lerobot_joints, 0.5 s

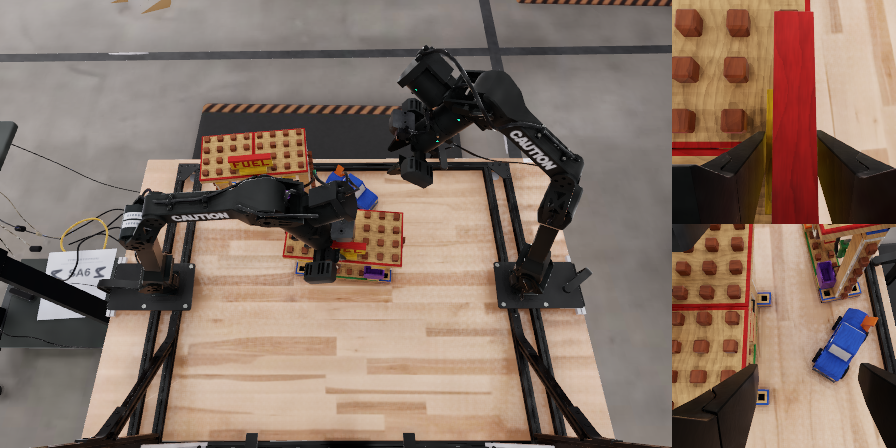R joints -31 104 130 -86 -15 -22, 167 -101 357, 3 55 -84, 100 -8 -2, 53. L joints 2 106 109 -63 4 6, 5 5 263, -4 -50 -86, -100 9 -1, 24. Camera -296 6 1050, 42 1 -91, 0 -100 -1
{"right_j1.pos": -30.7, "right_j2.pos": 103.7, "right_j3.pos": 130.0, "right_j4.pos": -86.0, "right_j5.pos": -14.9, "right_j6.pos": -22.2, "right_grip.pos": 66, "left_j1.pos": 1.8, "left_j2.pos": 106.1, "left_j3.pos": 109.2, "left_j4.pos": -62.7, "left_j5.pos": 3.8, "left_j6.pos": 6.5, "left_grip.pos": 30}

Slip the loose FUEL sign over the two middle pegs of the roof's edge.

{"right_j1.pos": -30.7, "right_j2.pos": 103.7, "right_j3.pos": 130.0, "right_j4.pos": -86.0, "right_j5.pos": -14.9, "right_j6.pos": -22.2, "right_grip.pos": 65, "left_j1.pos": 1.9, "left_j2.pos": 105.4, "left_j3.pos": 106.4, "left_j4.pos": -60.3, "left_j5.pos": 3.9, "left_j6.pos": 6.6, "left_grip.pos": 13}
